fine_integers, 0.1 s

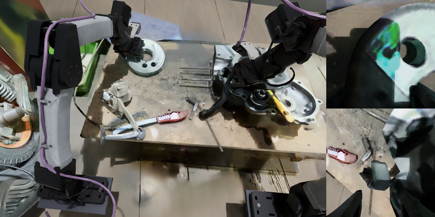R 326 -156 147, 10 48 -87, 46 -80 -38, 40. L 558 216 27, 45 -10 -89, -19 -98 2, 61. Camera -31 10 618, 47 8 -88, 9 -99 -4
32577,-15601,14687,-25932,-6051,-2951,4038,55764,21627,2737,29822,-2761,7258,6055

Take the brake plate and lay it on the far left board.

33866,-14182,13339,-25252,-6984,-4055,3982,55555,21462,661,29763,-2731,7319,3018
